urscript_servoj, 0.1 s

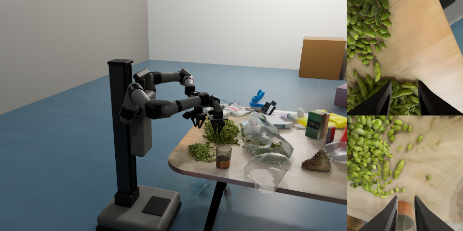R joints -72 40 -50 -96 -12 13 -97, 546 -105 134, 0 0 -100, 86 50 0, 20. L joints -80 46 -67 -128 -4 37 -86, 403 23 106, 0 0 -100, -82 57 0, 32. Torso joints 400. Base. Camera 803 -1729 830, -29 89 -34, 95 30 0
servoj([-1.2586, 0.6982, -0.8804, -1.6837, -0.2049, 0.2296, -1.6957]) # right
rq_move(199) # right
servoj([-1.3986, 0.8065, -1.1635, -2.2342, -0.0612, 0.6473, -1.5046]) # left
rq_move(164) # left
set_torso([0.400])
set_base([0.000, 0.000, 0.0000])

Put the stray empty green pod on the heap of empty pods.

set_base([0.010, 0.000, 0.0000])
